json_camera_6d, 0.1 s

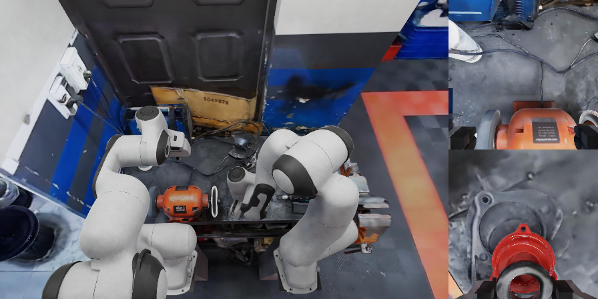R 92 248 1168, 16 55 82, 42 -79 44, 42. L -229 33 982, 0 51 86, 100 -1 0, 78. Camera 1181, -2 -50 -87
{"right": {"position": [0.092, 0.248, 1.168], "rotation": [-0.895, -0.269, 0.355, 0.415, -0.793, 0.445], "gripper": 0.042}, "left": {"position": [-0.229, 0.033, 0.982], "rotation": [-0.009, -0.862, 0.506, 1.000, -0.010, 0.001], "gripper": 0.078}}

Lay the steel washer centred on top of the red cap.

{"right": {"position": [0.092, 0.247, 1.172], "rotation": [-0.896, -0.267, 0.356, 0.414, -0.794, 0.445], "gripper": 0.037}, "left": {"position": [-0.229, 0.033, 0.982], "rotation": [-0.009, -0.862, 0.507, 1.000, -0.010, 0.001], "gripper": 0.078}}
